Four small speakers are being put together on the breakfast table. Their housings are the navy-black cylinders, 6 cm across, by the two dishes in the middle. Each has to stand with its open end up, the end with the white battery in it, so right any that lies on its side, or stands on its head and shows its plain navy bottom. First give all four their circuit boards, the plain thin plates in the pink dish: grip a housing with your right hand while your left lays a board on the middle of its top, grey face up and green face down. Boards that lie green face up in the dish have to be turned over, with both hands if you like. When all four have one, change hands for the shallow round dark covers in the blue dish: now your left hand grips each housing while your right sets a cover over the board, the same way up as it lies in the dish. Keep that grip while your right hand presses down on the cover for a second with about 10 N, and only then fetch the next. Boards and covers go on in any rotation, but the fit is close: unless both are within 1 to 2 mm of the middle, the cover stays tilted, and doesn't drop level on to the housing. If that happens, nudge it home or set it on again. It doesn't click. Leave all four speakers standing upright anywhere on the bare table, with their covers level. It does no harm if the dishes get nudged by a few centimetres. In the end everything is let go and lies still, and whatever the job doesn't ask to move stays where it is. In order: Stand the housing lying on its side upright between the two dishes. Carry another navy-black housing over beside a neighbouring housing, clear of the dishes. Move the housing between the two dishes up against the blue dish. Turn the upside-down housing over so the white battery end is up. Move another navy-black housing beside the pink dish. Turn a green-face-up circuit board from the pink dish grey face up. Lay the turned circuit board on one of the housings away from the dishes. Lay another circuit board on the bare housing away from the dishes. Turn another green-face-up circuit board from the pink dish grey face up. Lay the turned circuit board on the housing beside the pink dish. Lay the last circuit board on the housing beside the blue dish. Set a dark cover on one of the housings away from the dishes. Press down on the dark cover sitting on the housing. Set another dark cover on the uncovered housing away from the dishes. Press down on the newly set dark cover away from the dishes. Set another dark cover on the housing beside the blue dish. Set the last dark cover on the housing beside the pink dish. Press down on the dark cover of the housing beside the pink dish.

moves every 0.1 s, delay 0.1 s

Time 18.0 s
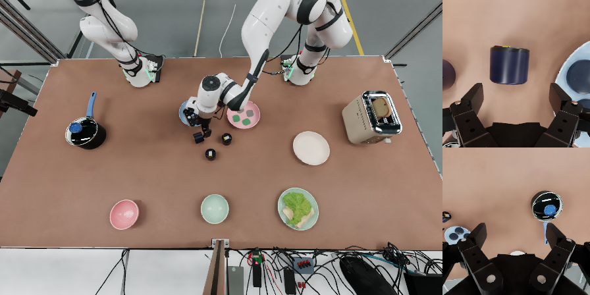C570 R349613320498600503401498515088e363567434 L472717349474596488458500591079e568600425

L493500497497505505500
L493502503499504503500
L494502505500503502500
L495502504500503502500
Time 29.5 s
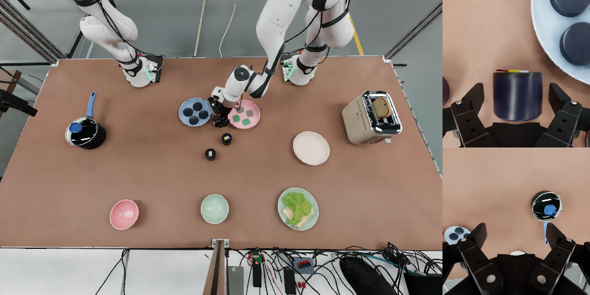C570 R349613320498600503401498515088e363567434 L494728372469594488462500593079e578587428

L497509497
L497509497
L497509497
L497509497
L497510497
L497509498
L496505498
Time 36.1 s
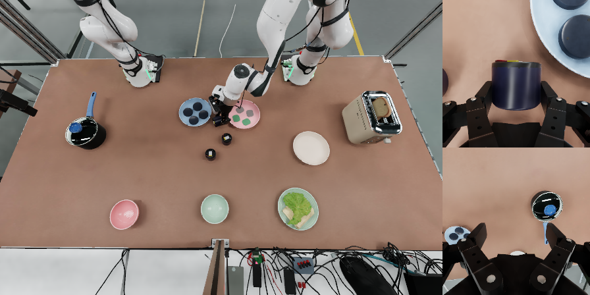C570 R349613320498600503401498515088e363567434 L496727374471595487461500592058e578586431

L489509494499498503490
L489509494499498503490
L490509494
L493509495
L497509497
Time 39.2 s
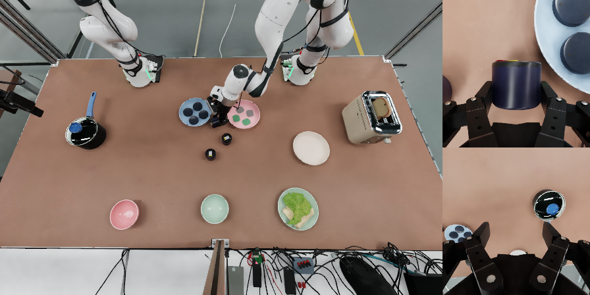C570 R355617322499600505401498514079e364567437 L492724371468593484458501591058e580585431

R568544547500499500500 L535422471501517499490
R568546552500498500500 L553427458501525499490
R567547552 L569447446500530498490
R566547551500499499500 L574464442500532499490
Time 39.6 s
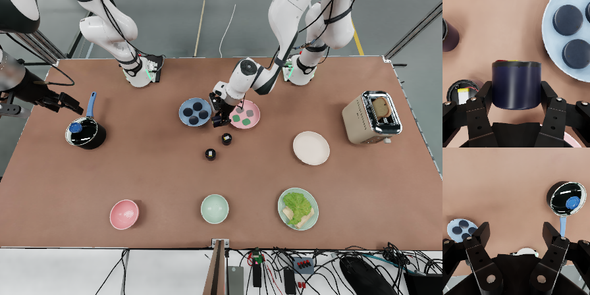C570 R377630333498600507401497511079e366565446 L502705358466594491475501597058e590578430

R566548550 L569485444501533500490
R566547548500499498500 L561498446501534501490
R566547547 L549513451501531501490
R565546547500500498500 L539524453501528502490
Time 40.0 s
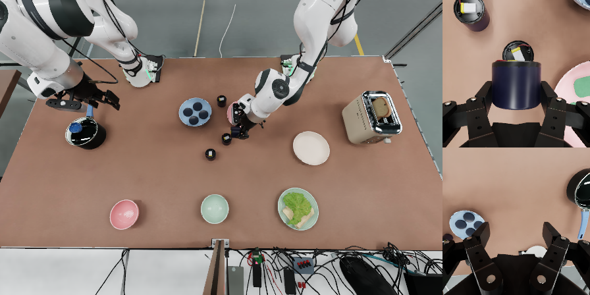C570 R398645345498600509400497508079e368564454 L525704340466594502507501600058e600577422

R565545546500500498500 L523535466501521502490
R564544545501500498500 L510540477502515502490
R564543544500500498500 L499538489502509502490
R564543543500500498500 L493533496502506502490e497520475
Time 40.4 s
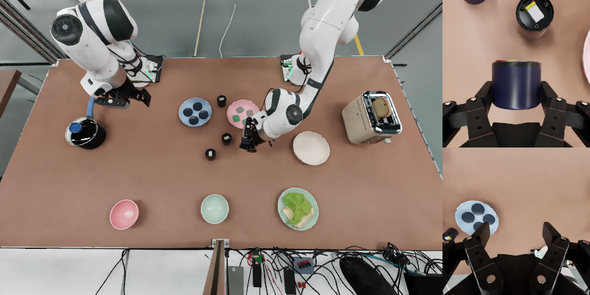C570 R418659358498599510400498506079e370564457 L533716331468594508523500597058e599583412

R565544542501499498500 L493523497501504502490e500515482
R566545541 L495515496499503502490
R567547539502500499500 L499508494499502502490
R568548538502500499500 L500503495498502502490
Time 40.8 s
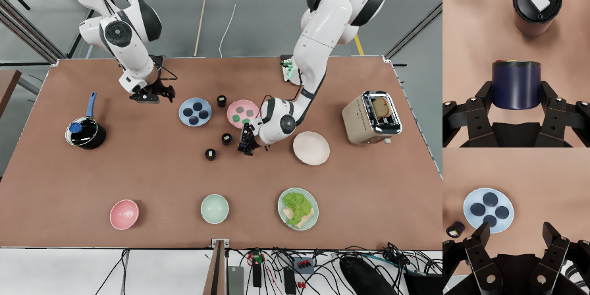C570 R438671371498599510400498503079e373565456 L532725332467594510524498597058e598588406

R569549538503500498500 L499498495499502502490
R570549537503500498500 L499495496499502502490
R570549537504500498500 L499493496499502502490
R571548537504499498500 L499493496499502502490
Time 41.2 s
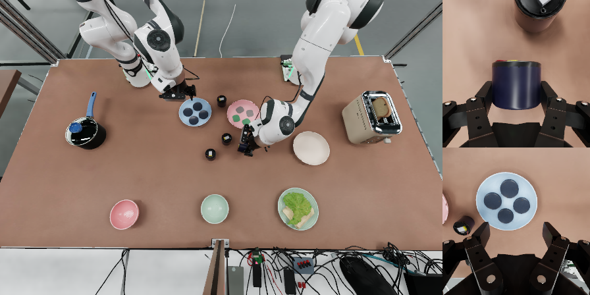C570 R458686383499599512400499502079e379566448 L532727332467594510524498597058e597589405

R572546535503499499500 L499493496499502502490
R573546533503499499500 L499493496499502502490
R573546532 L499493496499502502490
R574547532503499500500 L499493496499502502490
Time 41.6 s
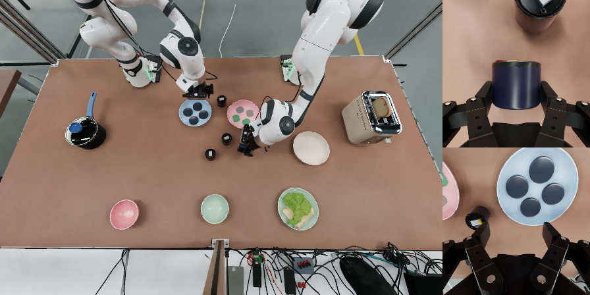C570 R478699396500599515400500500079e389571436 L532727331467594510525499597058e598589405

R568544529 L500494497
R563540525502499500500 L500495499
R546533516 L500496501
R532526508 L500497502
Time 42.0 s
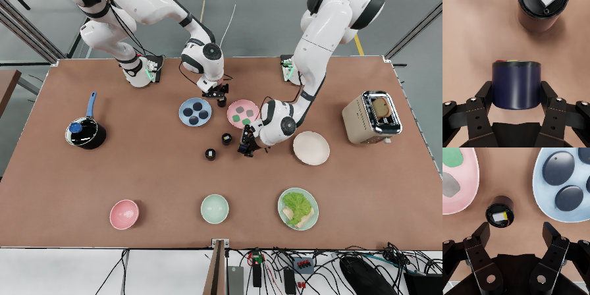C570 R496711406500598518400500498079e400579426 L532726330466594509526500597058e598589405

R517518500 L499497502
R509512497 L500497502
R505506496 L500497502
R503502496 L500497502
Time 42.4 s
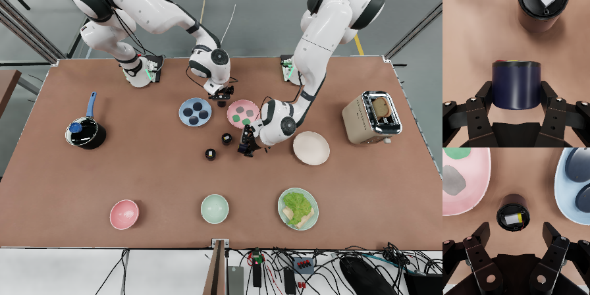C570 R499716407500598519400500498079e405583422 L532726330466594509526500597058e598589405

R503501497 L500497502
R503501497 L500497502
R503501497 L500497502
R503501497 L500497502
R503501498 L500497502
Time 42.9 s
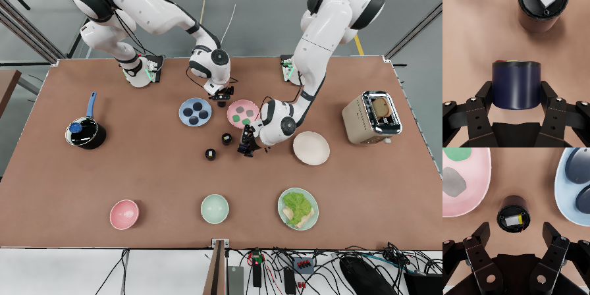C570 R500716407500598518400500498079e405583422 L532726330466594509526500597058e598589405

R502501499 L501497502
L501498502
L501498502
L501498502
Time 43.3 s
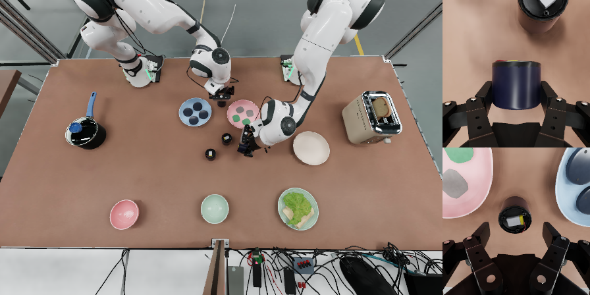C570 R500716406499599517400500498079e405583423 L531725330466594509526500597058e598589405

L501498502
L501498502
L501498502
L501498502
L501498502
L501499502
L502500502
L502500502
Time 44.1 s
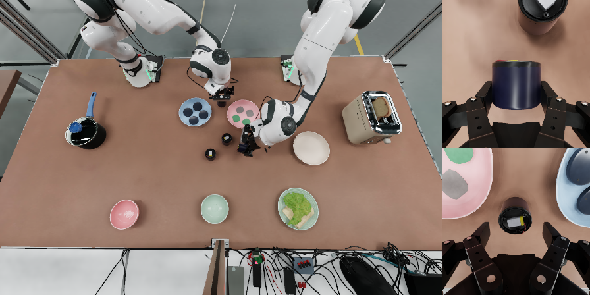C570 R500716406500599517400500499079e405584422 L531725330466593509526500597058e598589405

L502501502
L502501502
L502501502
L502501502
L502501502
L502501502
L502500501
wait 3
R500502501 L501500500
R500504501 L501501500
R500513502 L501503501
R501521504 L501505500
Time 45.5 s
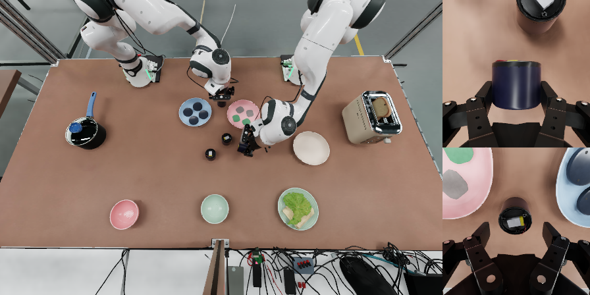C570 R500717406500599517400500498079e406584422 L532725331466593510526500597058e598589405

R501530505 L500507500
R501537506 L500509499
R501535506 L499509498
R501530506 L499509497
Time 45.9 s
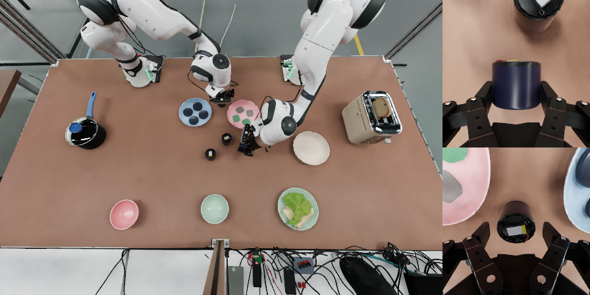C570 R501726407500599517400500498079e408587420 L532726332466593510526499596058e598589405

R501519504 L499509496
R501509501 L498508496
R501502499 L498508496499500500521
R501499499 L498508495499500500521
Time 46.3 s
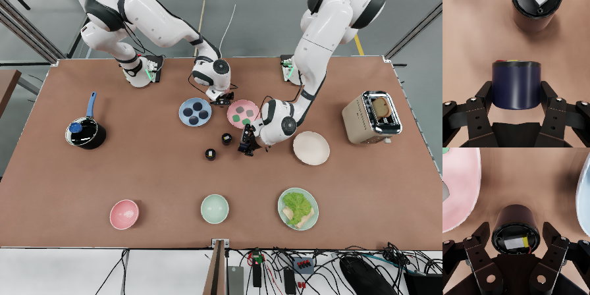C570 R501731409500598518400500498079e411590418 L532726332466593511526499596058e598589405

L498507495499500500521
L498507495499500500514
L497507495
L497507496
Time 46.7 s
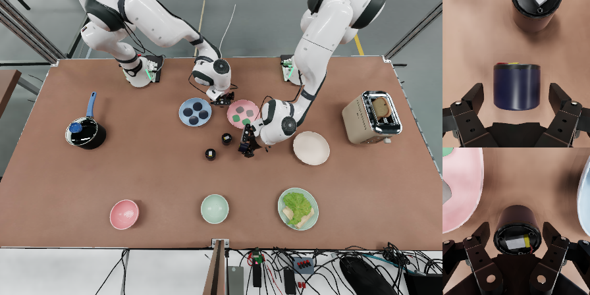C570 R501731409500598517400500498079e411590418 L532726332466593511527499596079e598589405

L497507496
L497507496
L497507496
L497507496
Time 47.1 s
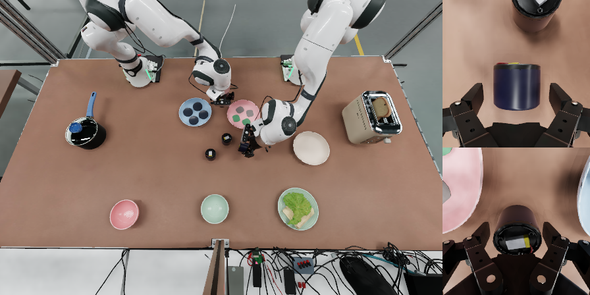C570 R501731409500599517400500498079e411590418 L532726332466593511527499596079e598589405

L497507495
L497507495
L498507495
L498506495
R499499500500499500460 L497506494
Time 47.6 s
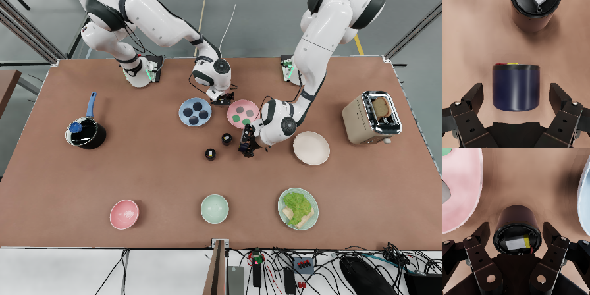C570 R501731409500599517400500499079e411590418 L532727332466593511527499596079e598589405

R499499500500499500460 L497505494
R499499500500499500460 L497505494498500496500
R499499500500499500475 L497505494497500493500
R499498500501499500476 L497506494494500485500
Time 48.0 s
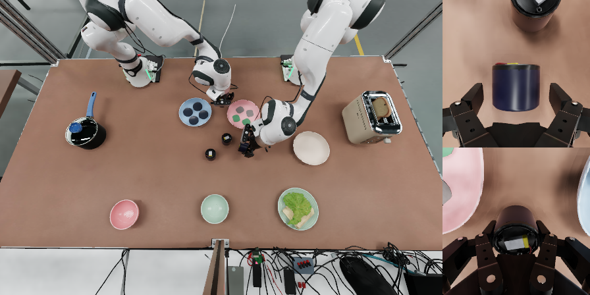C570 R501731408500599517400500498060e411590419 L532727332466594511527499596079e597589406

R499496500501499500476 L498506493492500477500
R497486501501501500490 L497505493490500470500
R495477502501503500490 L495504493489500468500
R484476506501511500490 L496504492488500466500
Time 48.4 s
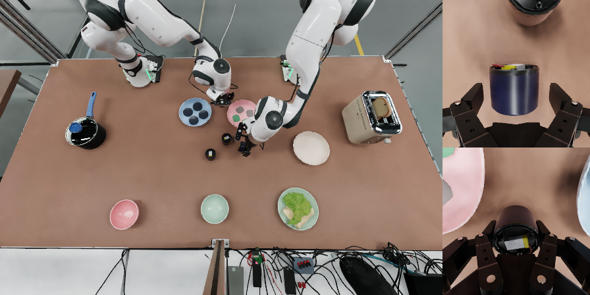C570 R501729408500599516400500499060e410589419 L532727333489599504529499596079e589590411

R473479512502519500490 L498504489488500465500
R459486518502527500490 L501504486487500465500
R452491520502531500490 L501504483486500464500
R454496519501528500490 L501503481486500467500
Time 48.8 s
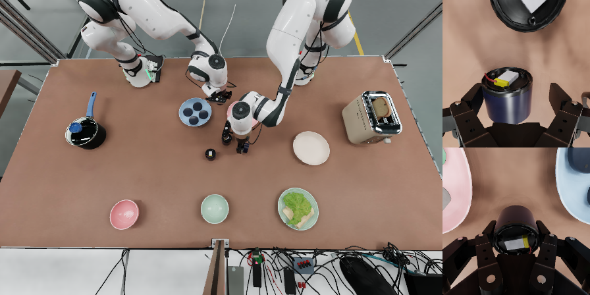C570 R495725410503599516402500520060e406584423 L531728335520598497530497595079e577596417

R460499515501524500490 L501502480487501469500
R473503510501516499490 L501500480488500476500
R484506506501510499490 L502498479489500482500
R492505503501506499490 L503496479490500488500
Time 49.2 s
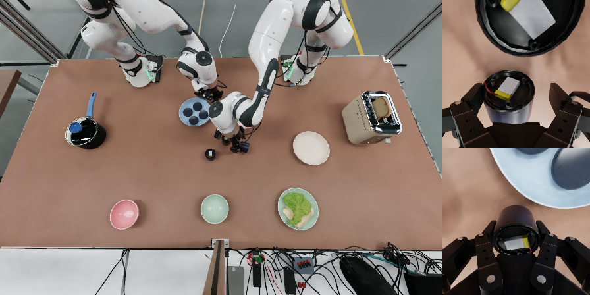C570 R486727414506599515407500537060e402579427 L530730335541591491531495595079e568604420

R496503502501504499490 L505493481492499492500
R498501502501503499490 L505491483492499493500
R499500502501502499490 L505490485493499494500
R499500502 L504490486493499494500e497504500
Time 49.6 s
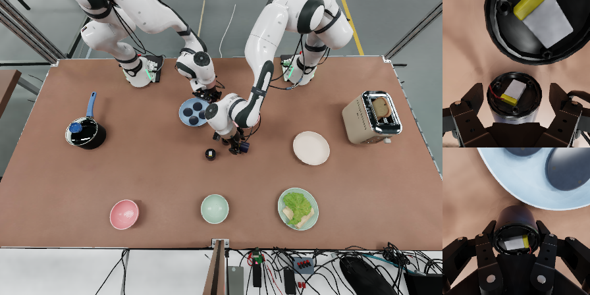C570 R486727414506599515408500539060e402579427 L530730334543590490531496595079e566607420

R499500502 L504491487493499494500
R499500502 L504492487493499495500
R499500502 L503493488494499495500
R499500502 L503493489494499495500
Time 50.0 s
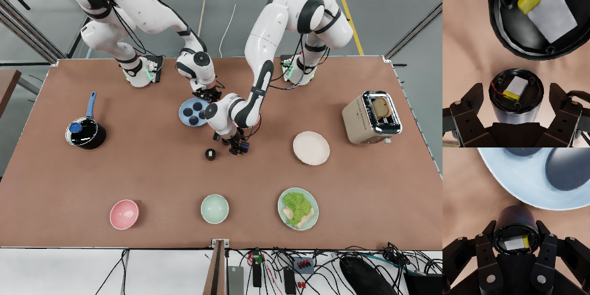C570 R486727414506599515408500539060e402579427 L530730333544589489531496595079e566607420

R499500502 L502494489494499495500
R499499502 L502494489494499496500
L502494489494499496500
L502494489494499496500
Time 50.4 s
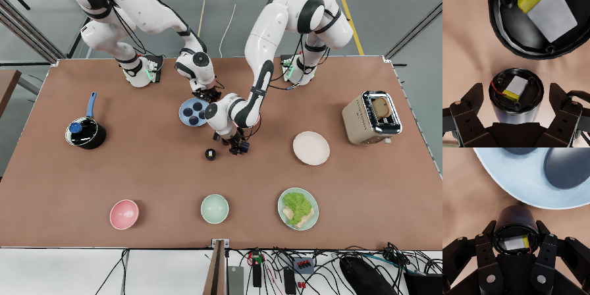C570 R485728414507599516409500541060e402579427 L530730333544589489531496595079e566607420

L502494489494499496500
L502494489494499496500
L501495491495499496500
L500497494497499497500
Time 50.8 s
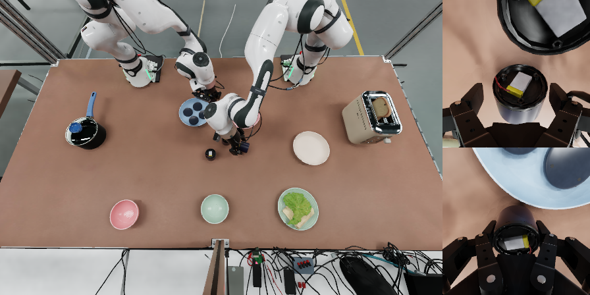C570 R485728414507599516409500541060e402579427 L531728331546588486531499595079e566607420

L500499497
L500501498
L501501498
L501501498
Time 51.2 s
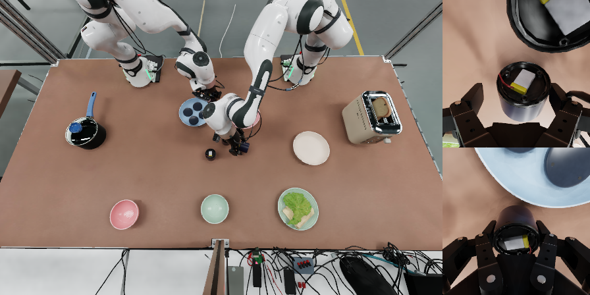C570 R486727414507599516409500540060e402579427 L531728331547587486530499595079e566607420

hold
hold
hold
hold
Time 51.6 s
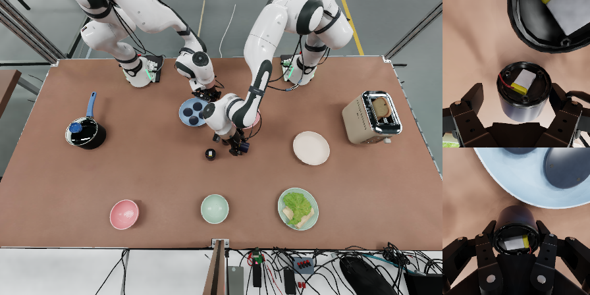C570 R485727414507599516408500540060e402579427 L531728331548587486530499595079e566608420

hold
hold
hold
hold
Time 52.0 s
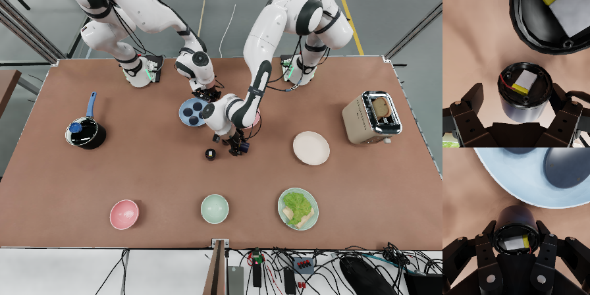C570 R485727414507599516408500540060e402579427 L531728330548586485530499595079e566608419

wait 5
R500501500
hold
R500504500 L502502500
R500506500 L504503499
R500509500 L504504499
R500511499 L505504499
R501512499 L504504500
R502512498 L502503500
R503512498 L502503500500501501460
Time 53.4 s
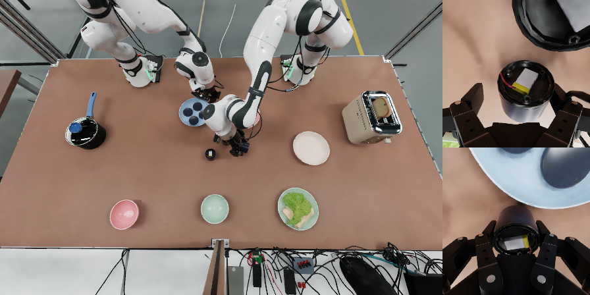C570 R484728415506599516408500540060e402579427 L532729330549586485530499595079e566608419

R504511498 L501502500500501501460
R504511497 L501502500500501501460
R504510497 L501502501500501501472
R504510497 L501502501500501501476
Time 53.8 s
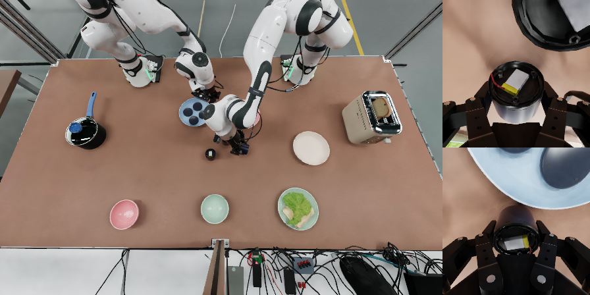C570 R484728415506598516408499540060e402579427 L532729330549586485530499595060e566609419

R504510497 L501502501500501501476
R504510497 L501502501500501501476
R504510497 L501502501
R504509498 L501502501
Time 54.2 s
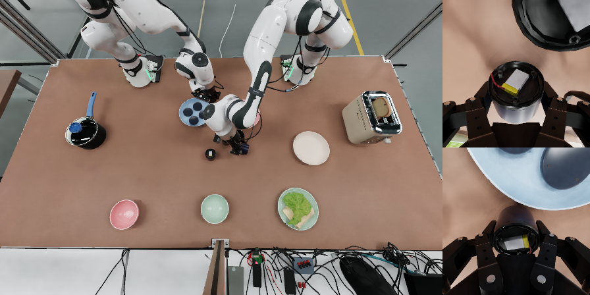C570 R484729414507598516409500541060e402580427 L532729330549586485530499595060e566608419

R504507499 L501502501
R504503499 L501502501
R504500499 L501502501
R504500499 L501502501
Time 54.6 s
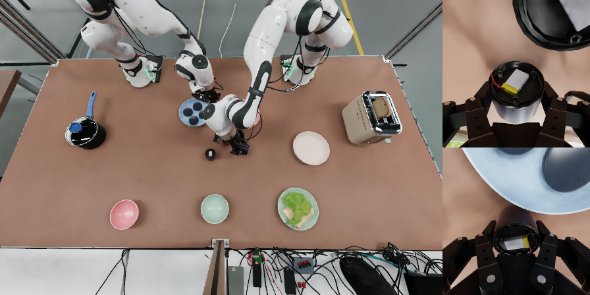C570 R484731414507598516408500540060e403580426 L532729330548586485530500595060e566608419

R504500499500500500520 L501502502
R504500499500500500520 L501502502
R504500499500500500520 L501502502
R504500499500500500511 L501502502
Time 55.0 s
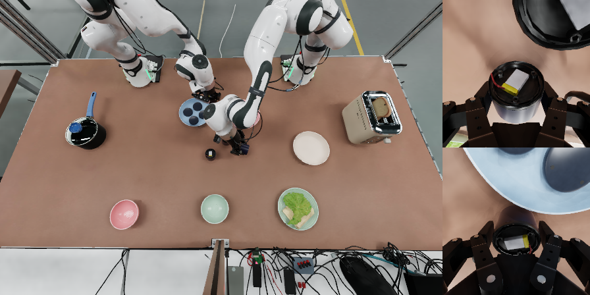C570 R485731414507598516408500540080e403581426 L532729329548586485530500595060e566608419

R502500499 L501502502
L501502502
L501502502
L501502502
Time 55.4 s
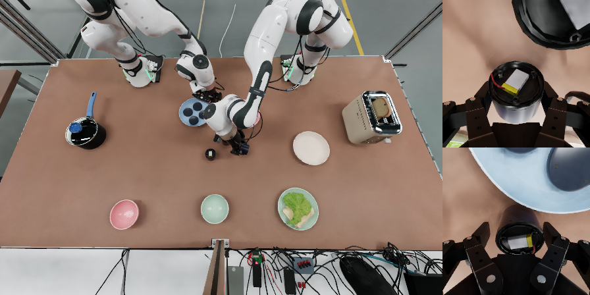C570 R486731414508598516408500540079e404581426 L532729329548586484531500595060e566608419

L501502502
L501502502
L501502502
R499498500 L501499502
R499497500 L501495502
R498485498 L500485502501500502490
R497472496 L499474502502500504490
R495462494 L495474501505500512490
R493454494 L491474501508500520490
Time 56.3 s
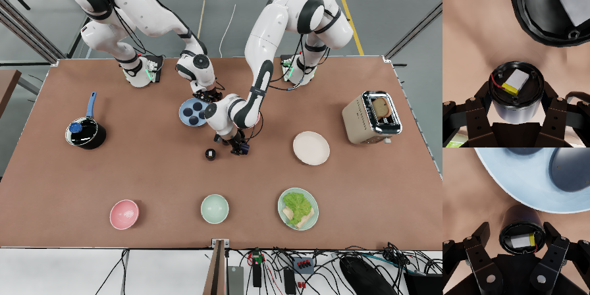C570 R486728413507599515408500540079e402580427 L532727329546588484531501595059e568605419

R487458490500499500500 L486479502512500530490
R483466486499497500500 L484484504515499537490
R471472471497493501500 L483485505516499541490
R461476458496490501500 L481485505516500542490
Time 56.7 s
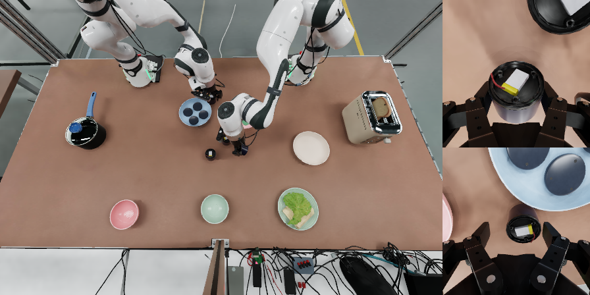C570 R485719407507599513407501537079e397576430 L528726328516599494531501595059e577598415

R451475443494487501500 L479484505515500542490
R445473432492485502500 L476483504514500542490
R441471429490484502500 L474482502514500542490
R441470430490483503500 L473482500513500542490
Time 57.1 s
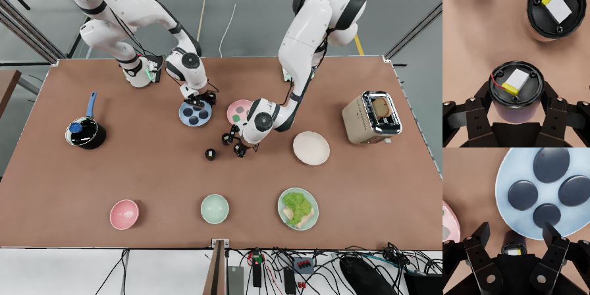C570 R473713386505600507403503524079e391573430 L524726329475597509530499595059e591593406

R443470432490483503500 L472480498513500542490
R444470434490483503500 L470481495513500543490e552520458
R446470433491483502500 L468483494513501543490e549530456
R447470433491482502500 L466484491513500543490
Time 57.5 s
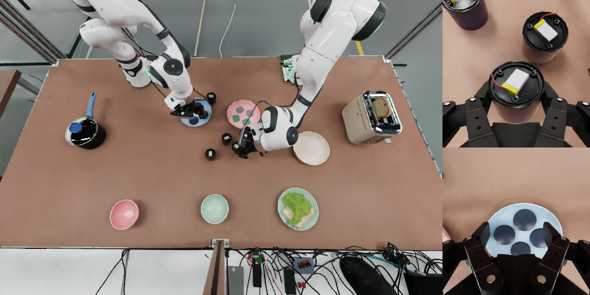C570 R458706363503600497400503506079e385571431 L521725331442579520531499595059e604596396

R451471434491483502500 L468487486511500538490
R454473436492484502500 L468489481508499532490
R464477450493487502500 L471492480505499524490
R474482463495490501500 L472492480502498518490
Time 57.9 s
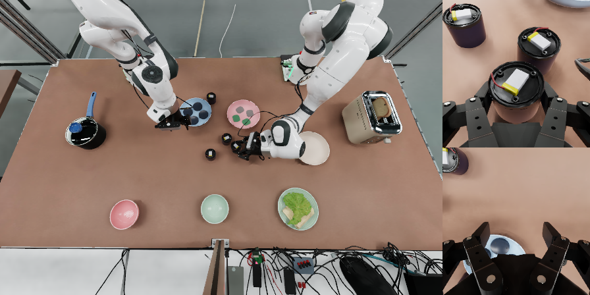C570 R444699342502599489400501490079e381570430 L518728332424559527532497595060e613604388

R485488481497493501500 L476490482501498513490
R494492492498495500500 L480491484500498510490
R497495499 L482491485500498509490
R498496500 L482491485500498509490
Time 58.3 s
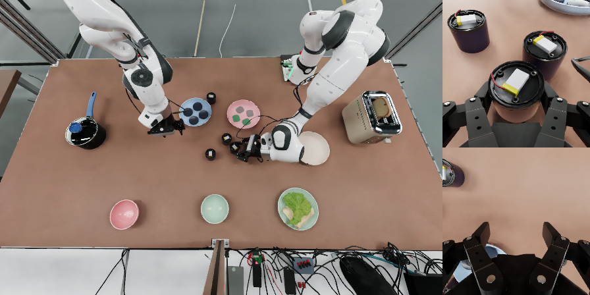C570 R440697337502599487401500485079e380570429 L517728331422557528532497595060e614607386

R498496501 L482491485500498509490
R498496501 L482491485500498509490
R498496501 L482491485500498509490
R498496501 L482491485500498509490
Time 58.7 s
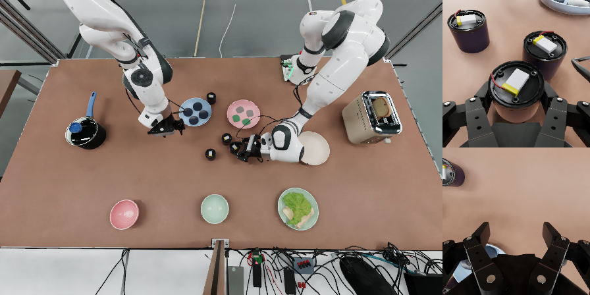C570 R440697337502599487401500485079e380570429 L516728331422556528532498595060e614608385

R498496501 L484491485500498508490
R498496501 L489491485499499506490
R500500500 L500500500500500500490
R500500500
